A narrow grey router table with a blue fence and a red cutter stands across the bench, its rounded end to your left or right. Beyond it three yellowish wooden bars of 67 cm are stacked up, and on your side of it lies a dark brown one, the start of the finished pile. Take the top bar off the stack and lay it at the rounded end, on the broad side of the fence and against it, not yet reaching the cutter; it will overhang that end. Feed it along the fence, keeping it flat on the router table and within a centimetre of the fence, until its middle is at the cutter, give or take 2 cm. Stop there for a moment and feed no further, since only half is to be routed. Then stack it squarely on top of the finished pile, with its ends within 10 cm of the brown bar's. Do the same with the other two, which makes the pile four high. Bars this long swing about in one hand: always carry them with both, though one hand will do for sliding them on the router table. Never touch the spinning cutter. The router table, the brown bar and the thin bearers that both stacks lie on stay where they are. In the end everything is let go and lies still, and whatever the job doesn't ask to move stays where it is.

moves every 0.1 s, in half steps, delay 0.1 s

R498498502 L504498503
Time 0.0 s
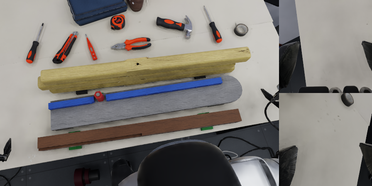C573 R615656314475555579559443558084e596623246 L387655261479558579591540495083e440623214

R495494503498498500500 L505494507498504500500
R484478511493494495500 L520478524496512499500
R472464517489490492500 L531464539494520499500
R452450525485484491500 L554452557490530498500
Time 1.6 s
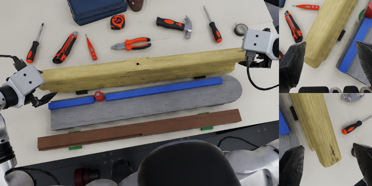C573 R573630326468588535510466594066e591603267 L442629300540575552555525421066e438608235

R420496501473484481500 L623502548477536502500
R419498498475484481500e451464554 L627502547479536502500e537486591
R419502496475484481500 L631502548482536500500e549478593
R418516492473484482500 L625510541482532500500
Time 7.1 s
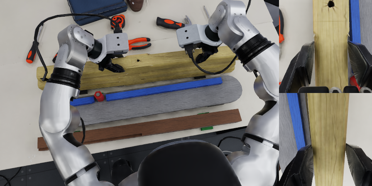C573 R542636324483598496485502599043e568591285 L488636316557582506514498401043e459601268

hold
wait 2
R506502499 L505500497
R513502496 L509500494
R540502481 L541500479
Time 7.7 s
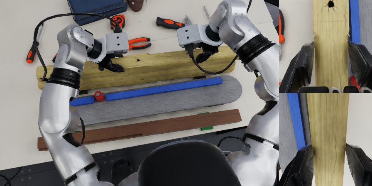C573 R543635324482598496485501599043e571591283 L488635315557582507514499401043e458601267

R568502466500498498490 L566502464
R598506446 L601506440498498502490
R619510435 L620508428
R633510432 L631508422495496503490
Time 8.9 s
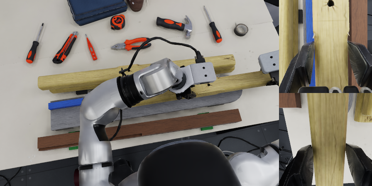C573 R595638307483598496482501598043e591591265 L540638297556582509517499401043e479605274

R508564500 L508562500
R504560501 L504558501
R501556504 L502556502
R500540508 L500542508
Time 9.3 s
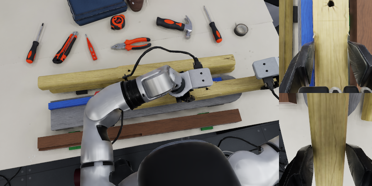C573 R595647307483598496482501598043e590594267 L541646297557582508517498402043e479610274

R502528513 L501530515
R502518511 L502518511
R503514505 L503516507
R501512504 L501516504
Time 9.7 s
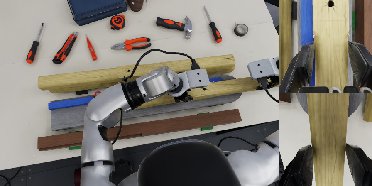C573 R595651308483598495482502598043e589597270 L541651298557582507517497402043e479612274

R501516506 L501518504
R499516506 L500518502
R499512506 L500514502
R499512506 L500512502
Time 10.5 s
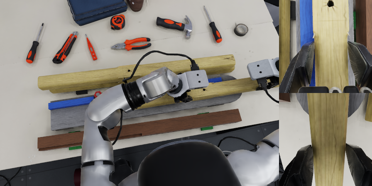C573 R596652308483598494482503598043e589598270 L541652298557582507516497401043e479613274

R499510506 L500508502
R499512506 L500508502
R499512506 L500508502
R499512506 L500508502
R499512506 L500508502
R499512506 L499508504
R499512506 L500508502
R499512506 L500508502
R499512506502500500523 L500504502
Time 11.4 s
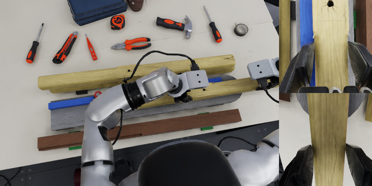C573 R596652308483598494482503598043e588598271 L541652298557582507516497401043e479613274

R499512506502500500523 L500500502
R495508503502502500520 L496500501
R492504490 L492500500
R480496488 L480500498
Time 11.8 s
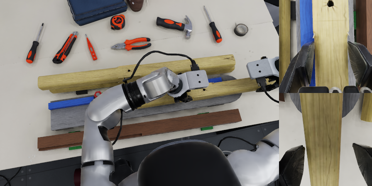C573 R595653310483598498483499598065e589598270 L541652298557582507516498401043e479613274

R472490486 L470500496
R454492483 L453500493
R438500482494498499500 L441500490
R429506480494498499500 L429500490
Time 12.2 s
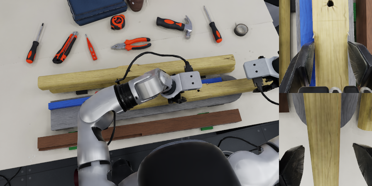C573 R590650308482598498483499599065e590593266 L535652297557582507516498401043e473613273

R420508480 L427500488
R420506480 L423500489
R416504484 L427498486
R418504484 L427498486
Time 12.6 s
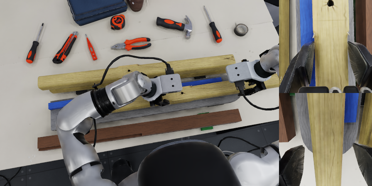C573 R577650305483598497483500599065e591591264 L521652295557582507516498401043e461613268

R416504484 L429498486
R414502483 L427500488
R414502483 L429498486
R414502483 L429498486
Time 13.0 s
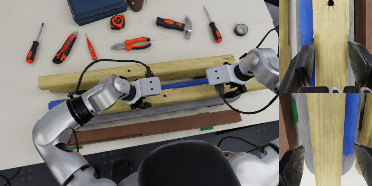C573 R564650303484599497483500599065e589590267 L507652293556582508517498401042e450611260

R414500481 L427500488
R416500482 L431498489
R418500480 L431498489
R424500481 L437498490
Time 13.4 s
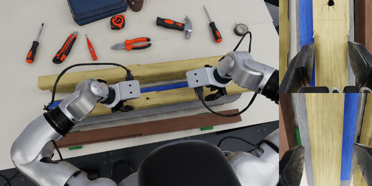C573 R550651301484599497483500598065e585589272 L494652290556582508517498401043e443609251

R432498483 L445498491
R450498486 L462498495
R465498489 L478498496
R479498492 L494498499500500498523
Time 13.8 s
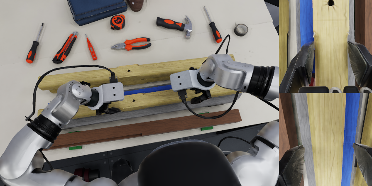C573 R540651299484599497483501599065e579589278 L484652288556583508517498401043e440607245

R483498493e495510507 L498498502500500498523
R487498493e497510506 L502492500500500498520
R487500493 L502486500
R488498498 L502466498
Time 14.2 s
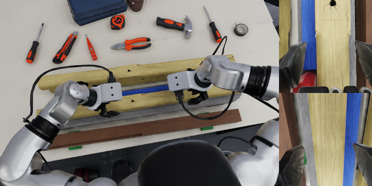C573 R538650298484599496484501599065e578590279 L483652289556583509517499401065e440606244

R489502494 L505450497
R489502494 L503446494495500503500
R489502494 L503454493492500509500
R491502492 L484474489490498518500e504490509
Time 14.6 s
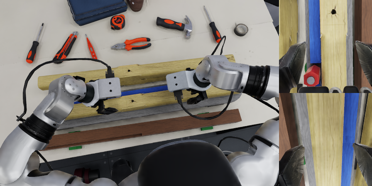C573 R537650298484599497484500599065e578590279 L482643290553584510516502401065e440603244

R491502492 L466492487489498524500e501492504
R493502493 L438502484490498531500
R493502493 L418502482492500533500
R495502495 L405508477492498533500
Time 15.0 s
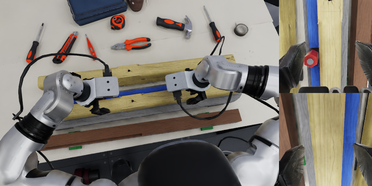C573 R537650298484599497483500599065e577590279 L475640288540592507517500401065e440600244

R496502497 L409508478492500533500
L426508482492500531500
L441506487490502531500
L465514491491500525500
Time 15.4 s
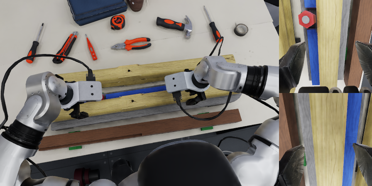C573 R536651297484599496483501598065e577591280 L460641284520598504517500401065e439598240

L479522494492498519500
L495540495494500511500
L498550498497500506500e503502507
L501554496e501502506
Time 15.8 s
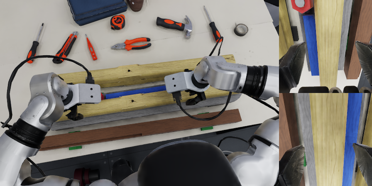C573 R536651297484599496482501598065e577591280 L456645284508600502516501401065e439598241

L503550494
L506538491493498497500
L505524493494498497500
L505514495
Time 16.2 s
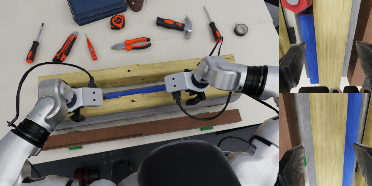C573 R536651297484599496482501598065e577591280 L456651284507600502516501401065e439598241

L505510495
L505508495
L505508495
L505508495
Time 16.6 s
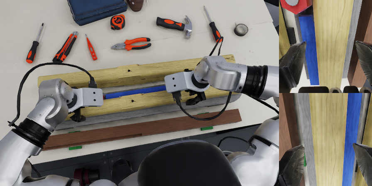C573 R536651297484599496483501598065e577591280 L456651284507600502517500401065e439599241

L505506497
L502502498
hold
hold
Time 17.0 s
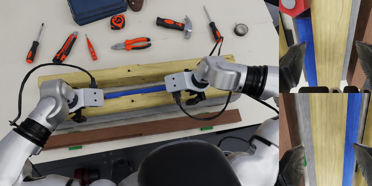C573 R536651297484599496483501598065e577591280 L456652283508600500517499401065e439599241

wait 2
L500500500500500500486
L500500500500500500486
L500500500500500500460
L500500500500500500460
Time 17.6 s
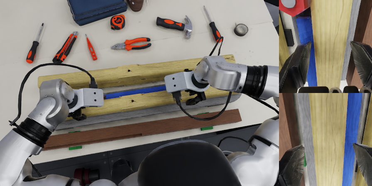C573 R536651297484599496483501598065e577591280 L456652283508600500517499402047e439599241

L500500500500500500460
L500500500500500500460
L500500500500500500460
R496500499 L498500502
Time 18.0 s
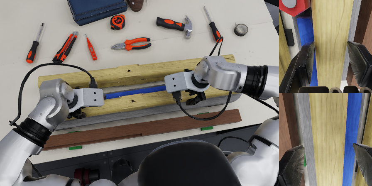C573 R536651297484599496483501598065e577591280 L456652283508600501517499402043e439599241

R494500499 L494498501
R478498496 L476498499
R465498493 L460498494
R445498489 L439500490
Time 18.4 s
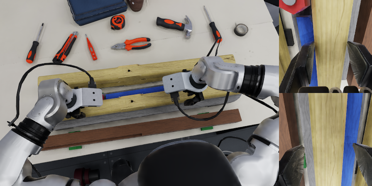C573 R534651297484599496482501598065e575591281 L455652283510600500517498401043e439599241

R434496491 L425500489
R427496490 L415498487
R426494492 L411498487
R427492490 L409498486
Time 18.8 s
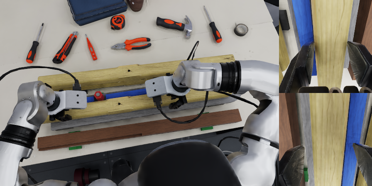C573 R520652294484599495480502598065e563593286 L442652281511599499516498401043e438599237

R428492492 L411498485
R432494493 L413498485
R436498496 L417498486
R453500499 L437498488
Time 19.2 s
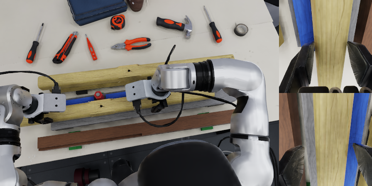C573 R507652291484599495481502598065e552596288 L429652279510599499516498401043e438600237

R469500502 L451498490
R485498503 L471498494
R493498503e494482497 L483496495
R499496504e498482498 L489498496
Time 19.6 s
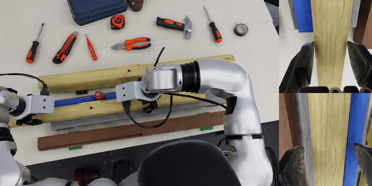C573 R503653291484599496482501598065e547596288 L424652278510599499515498401043e438601238

L491498496
L492498498
L492498498
L493498497
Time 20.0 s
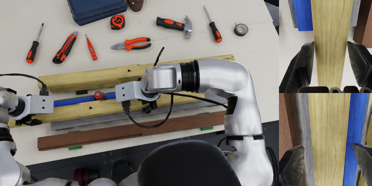C573 R503653291484599496482501598065e546595288 L423652278510599500516498401043e438601238

L494498499
hold
hold
hold
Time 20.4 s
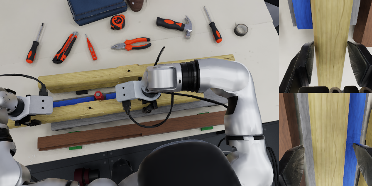C573 R503652291484599496482501598065e546595288 L423652278510600500516498401043e438601238

R500500500500500500486
R500500500500500500486
R500500500500500500460
R500500500500500500460
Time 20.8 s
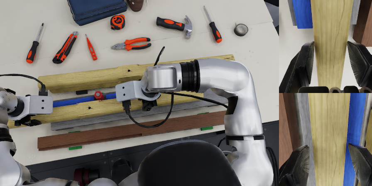C573 R503652291484599496482501598048e546595288 L423652278509600500516498401043e438601238

R500500500500500500460
R500500500500500500460
R500500500498500500460
R500492498 L500492500
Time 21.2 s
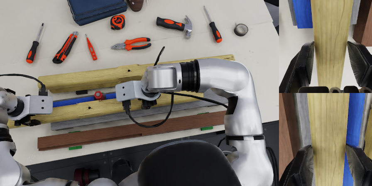C573 R503652291484599497482501598043e546594288 L423652278509600500516498401043e438601238

R500486498 L500486498
R503474493 L501474494
R504464489 L504468491
R516472479e515470495 L518476483
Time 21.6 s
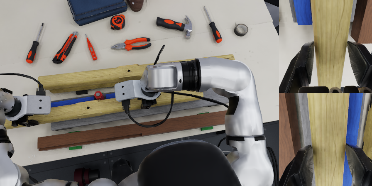C573 R502650291483598496482500598043e547593288 L422649277508600500517498401043e438600237

R528484473e525476495 L527488477
R554496464 L555498470
R575502462 L575504470
R594504457 L596508466496504497490
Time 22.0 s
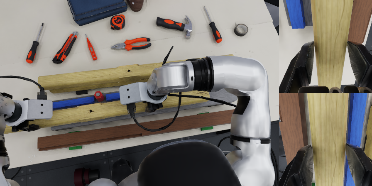C573 R507646287481598497482500598043e553589287 L427646273508600501517499402043e438596230

R602504457 L602508467496506497490
R602504457499500496490 L603504465
R598504458e590486458 L601502465
R583506461e574486457 L586504466
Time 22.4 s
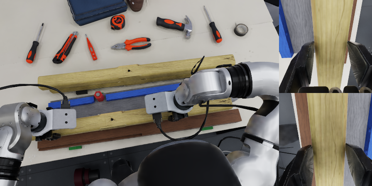C573 R524646281481598497484500599043e568588284 L444646267509600501516499401043e439593222

R570508467 L571506469
R545520476 L547516477
R528530483 L530526483
R514534491 L514532491
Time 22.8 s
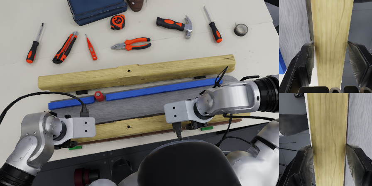C573 R535647276482598497484500599043e579587277 L455647262509600501516499401043e440592220

R508534491 L507536493
R505528495 L505530495
R503522494 L505524495
R503514496 L505514497
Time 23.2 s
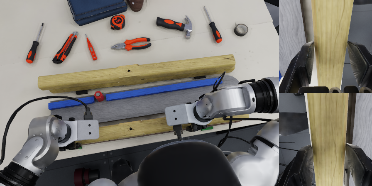C573 R536651275483599497484500599043e579589278 L455651262509600500516499401043e439592220

R503512496 L505512497
R503508496 L505508497
R503508494 L505508495
R501506494 L503508494
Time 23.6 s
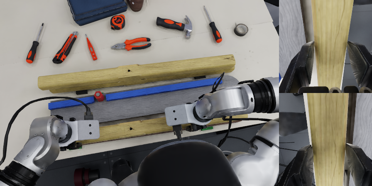C573 R536652276483599497484500599043e579590278 L455652262509600501516499401043e439593221

R501506494 L503508494
R501504496 L503504496
R501502496 L503504496
L503504496
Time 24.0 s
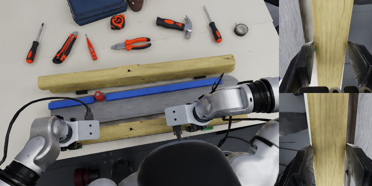C573 R536653275483599497484501599043e579590278 L455653262509600500516499401043e439593221

L502502498
L502502498
L503502496
L503502496
L502502498
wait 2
L503502496
R500500500500500500520 L502502498500502500519
R500500500500500500519 L502502498500502500519
R500500500500502500516 L502502498500500500516
